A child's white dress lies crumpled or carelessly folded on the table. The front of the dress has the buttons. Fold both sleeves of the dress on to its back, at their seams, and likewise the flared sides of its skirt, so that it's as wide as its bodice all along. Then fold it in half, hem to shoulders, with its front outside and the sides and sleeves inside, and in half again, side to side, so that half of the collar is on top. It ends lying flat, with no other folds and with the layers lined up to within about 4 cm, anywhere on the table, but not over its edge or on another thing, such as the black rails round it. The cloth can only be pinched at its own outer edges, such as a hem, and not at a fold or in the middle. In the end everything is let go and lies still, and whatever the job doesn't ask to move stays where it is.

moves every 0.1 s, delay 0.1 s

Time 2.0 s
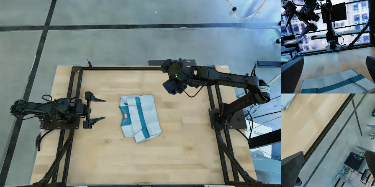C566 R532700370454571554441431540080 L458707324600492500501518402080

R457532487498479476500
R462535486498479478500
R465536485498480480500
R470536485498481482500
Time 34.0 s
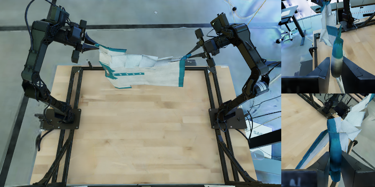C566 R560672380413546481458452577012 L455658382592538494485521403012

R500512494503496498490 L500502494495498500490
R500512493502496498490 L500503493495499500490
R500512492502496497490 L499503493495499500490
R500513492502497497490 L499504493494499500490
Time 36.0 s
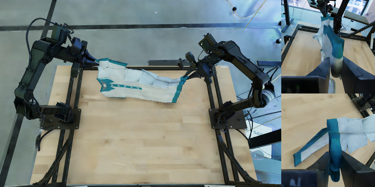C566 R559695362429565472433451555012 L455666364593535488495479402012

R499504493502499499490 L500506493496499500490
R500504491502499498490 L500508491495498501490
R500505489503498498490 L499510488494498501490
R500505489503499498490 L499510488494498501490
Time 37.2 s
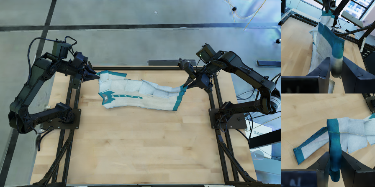C566 R559700351435572475427450546012 L455676352593534487502459409012

R500504490502499498490 L500511489495498501490
R500504490503499499490 L500511489496498501490
R500503493 L499507492496498501490
R500504492501499499490 L499507492497498501490
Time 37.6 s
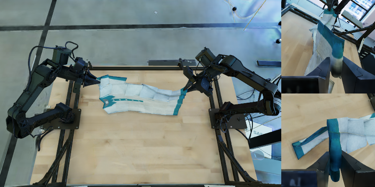C566 R559701347437574476425450544012 L455680348593535487506453412012

R500504491502499498490 L499510491497498501490
R500506490502499498490 L500512490496498502490
R500506490502499499490 L500511490496498502490
R500505490502499499490 L500510489496498502490
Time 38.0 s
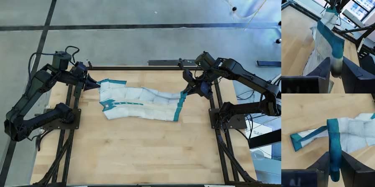C566 R559703343439576477423451541012 L454683344593536488509450414012

R500506489502499498490 L499511489496498501490
R500506490 L499511490496497501490
R500505491502499498490 L500511491497498501490
R500506491 L500510491497498502490
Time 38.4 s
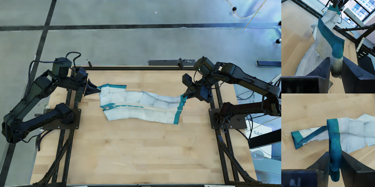C566 R559705339441578478422451539012 L454688340592537489512445417012

R500507490 L499511490497498502490
R501508490501500499490 L499511489498498502490
R500507490502499498490 L500511490497498501490
R500507491 L500511490497498501490
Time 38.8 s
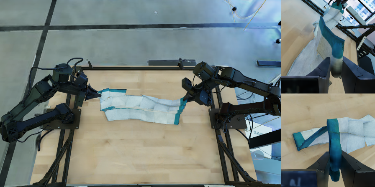C566 R559708335443579479420452537012 L454692336591539490516443419012

R500507491502499499490 L499512490497498502490
R500507490 L499511490497498502490
R500507490502500499490 L500511491497498501490
R500507491502500498490 L500511491498498501490
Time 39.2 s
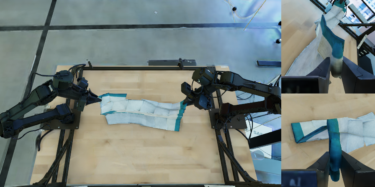C566 R559710331444581480419452534012 L454696331591541491519440422012

R500508491 L500511491498498502490
R500508491501499499490 L499511491498498502490
R500508491501499499490 L499511490498498502490
R500508490502499498490 L500511490498498501490
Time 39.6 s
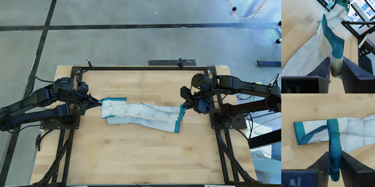C566 R559713328446582482418453533012 L454700327590543492522439424012

R500509490 L500511490497498501490
R500508490 L499512491497498502490
R500508492501500499490 L499511491498498502490
R500507492502500499490 L500511491498498502490
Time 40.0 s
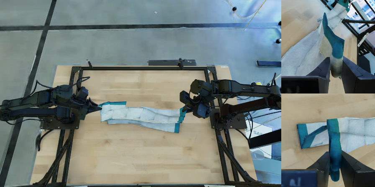C566 R559717324447583483417454531012 L453704323590543492524437426012

R500508491502499499490 L500511491498498501490
R500509490502499498490 L500511490498498501490
R500508490 L500511490497498502490
R500508490501500498490 L499511491497498502490
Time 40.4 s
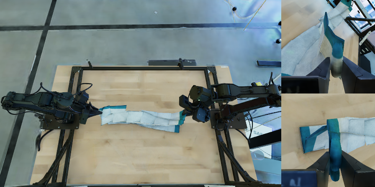C566 R559720320449585484416455528012 L453708319589544494527436428012

R500509491502500498490 L500511491498498502490
R500509490 L500512490498498503490
R500509492502499499490 L500511492498498502490
R500507492502499499490 L499512491498498502490
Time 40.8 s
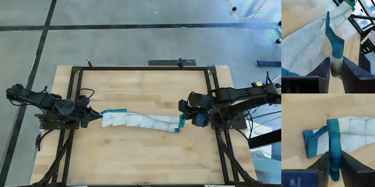C566 R559723316451586486414456527012 L453712316588547494530434431012

R500508491502499498490 L500511490498498502490
R500509490502499497490 L500512490498498503490
R500509490 L500512491497498503490
R500509490502499498490 L500511491497497503490
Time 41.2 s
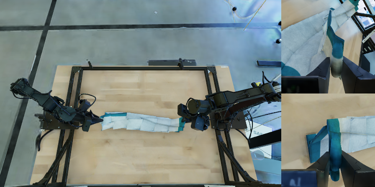C566 R559726312454588488413457524012 L453716312587549494534433434012

R500509491 L499511490498498503490
R500509490502499498490 L499512490498498503490
R501509491502499498490 L500511490498498502490
R500508491502499497490 L500511491498498502490
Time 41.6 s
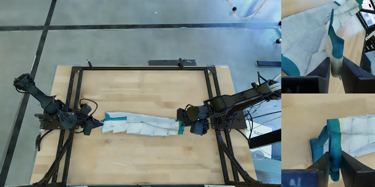C566 R559730309456589489412459522012 L453721307585552495538432437012

R500509491502500497490 L500511491497498503490
R500509491502500498490 L500512490497498504490
R500509490502499498490 L500511489497498503490
R500509490502499497490 L500511489498498503490
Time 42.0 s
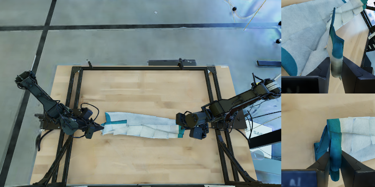C566 R559733305459591491410461520012 L453725304583555495542431441012

R500509490503499497490 L500512490498498503490
R499508491503499497490 L500511490497498503490
R499508491502499498490 L500510491497498503490
R500509491502499498490 L500511491497498504490
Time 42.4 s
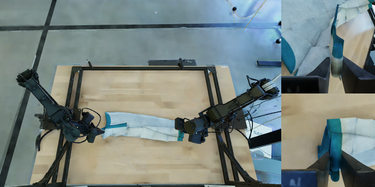C566 R559737301463593494408464516012 L453730299580560496547432444012

R500510491503499497490 L500512491497498504490
R500511491504499496490 L500512490497498504490
R499510491504499496490 L500512490497498504490
R500510491503499496490 L500512491497498505490
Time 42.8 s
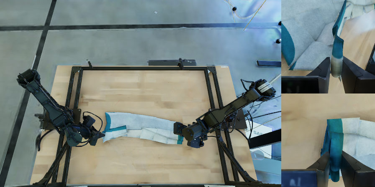C566 R559741297467594497406467513012 L453735296577564496553433448012

R500510491503499496490 L501512491497498505490
R500509492503499497490 L500510492497498504490
R500510493504499497490 L501510492496498503490
R500512493505499495490 L502513493496498504490
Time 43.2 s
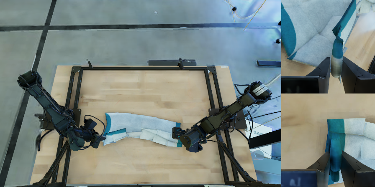C566 R559745294472596501405472511012 L454739293573568495558434453012

R499512492505499495490 L502514493495499505490
R499512492505499495490 L502514494495499505490
R500513493505499495490 L501514494495499505490
R500508495504499497490 L501509496497499503490
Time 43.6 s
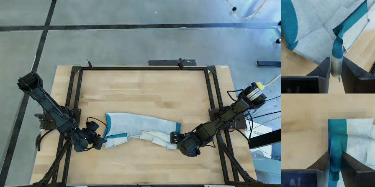C566 R559750291478597508403478507012 L454744290569572492563434459012

R500508496504499496490 L501509497496499502490
R500511497506499494490 L502512497494500501490
R501514496507499493490 L503513497493500501490
R500513496507499494490 L503512497493500501490
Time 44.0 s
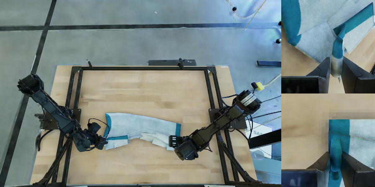C566 R559754289485598514401484504012 L455748288568573487565433465012

R500507497504500496528 L502507499496499501490
R500502499501500498528 L500503500
R500500500500500500522
R500500500500500500505
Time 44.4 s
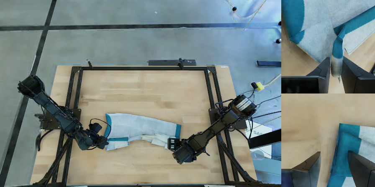C566 R559756289489598519401488503036 L456750288567573484566432468012

hold
hold
hold
R501496499
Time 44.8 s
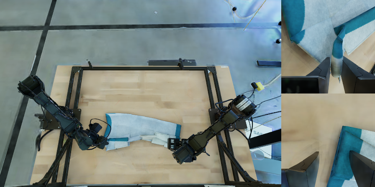C566 R559756289489598519401488504038 L456750288567573484566432468012

R502492499
R501490499
R500491499
R501491499
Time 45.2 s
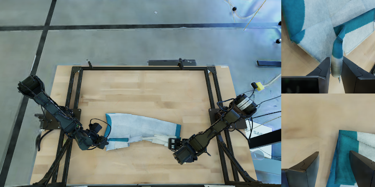C566 R560753288490598519401489503038 L456750288567573484566432468012

R500492499
R501493499
R501494499
R501495499
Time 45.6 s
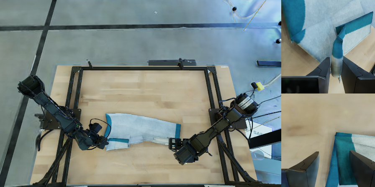C566 R560750288489598519401489503038 L456750288567573484566432468012

R500495499
R500496499
R500496500
R500496499
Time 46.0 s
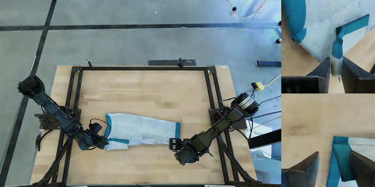C566 R560749287489598519401489503038 L456750288567573484566432468012

R501496499
R501496500
R500496500
R500496499
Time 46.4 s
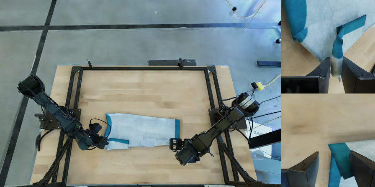C566 R560747287489598519401489503038 L456750288567573484566432468012

R501496499
R501496499
R500496499
R500496500
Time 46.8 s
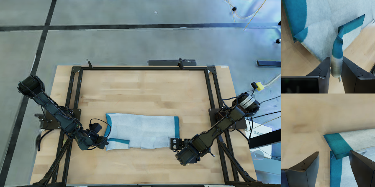C566 R560746287489598519401489503038 L456750288567573484566432468012

R500498500
hold
hold
hold
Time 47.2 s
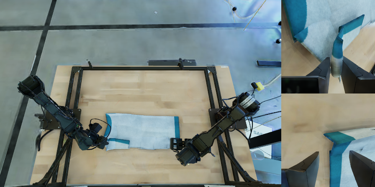C566 R560745287489598519401489503038 L456750288567573484566432468012

hold
hold
hold
hold
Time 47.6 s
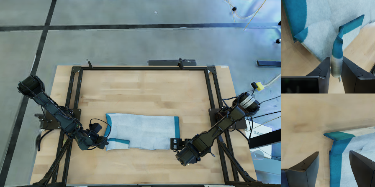C566 R560745287489598519401489503038 L456750288567573484566432468012

hold
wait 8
R499502502497500500500
R498504503494500500500
R498505505493501500500
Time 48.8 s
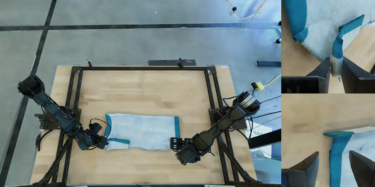C566 R560745287489598517401488504038 L456750288567573484566432468012

R499504505493501500500
R499504504494501500500
R499504503495500499500
R500503502496500499500
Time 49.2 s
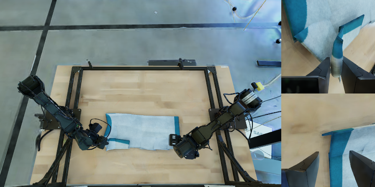C566 R560747289490599508401489507038 L456750288567573484566432468012

R499502502496500500500
R499503502496500500500
R500503503497500500500
R500502502496500500500
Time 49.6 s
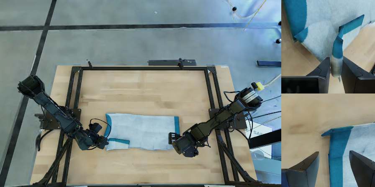C566 R559748290490599503401490507038 L456750288567573484566432468012

R499502502496500500500
R499503503496500500500
R499503503497501499500
R499503503497501499500
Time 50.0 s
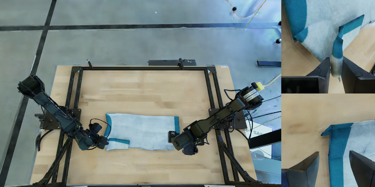C566 R559749291490599498401490508038 L456750288567573484566432468012

R499502502496500500500
R499503503496500500500
R500502502497500500500
hold
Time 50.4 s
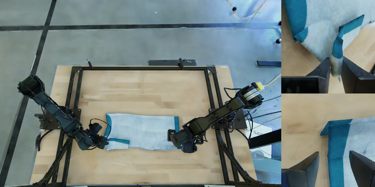C566 R559750292490599493401491510038 L456750288567573484566432468012

hold
hold
hold
hold
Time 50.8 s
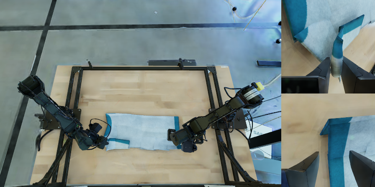C566 R559750292490599492401491510038 L456750288567573484566432468012

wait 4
R499501499
R499502498499500500500
R500504498
R501503498
R502504498499500500500
R501503497
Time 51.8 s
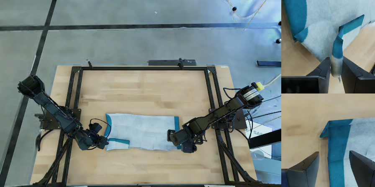C566 R559751291490599491401491509038 L456750288567573484566432468012

R501503498
R500502498
R501502499500500499462
R500501500500500500462
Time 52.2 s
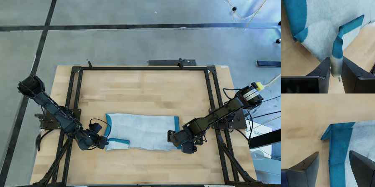C566 R559752290490599490401491509032 L456750288567573484566432468012

R499500500499500500476
R500500500500500500490
R500500500500500500490
R500500500500500500490
